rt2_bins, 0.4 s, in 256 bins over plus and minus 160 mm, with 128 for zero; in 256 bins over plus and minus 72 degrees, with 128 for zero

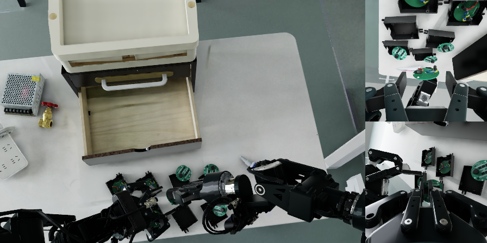R 314 -18 131, 8 77 -64, 38 -61 -69, 11. L 299 5 129, 31 -66 -68, 91 42 0, 62. Camera 193 -29 1048, 32 -3 -95, -10 -100 0

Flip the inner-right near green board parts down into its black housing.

0 128 127 128 128 128 128 255 128 128 128 128 128 128 75
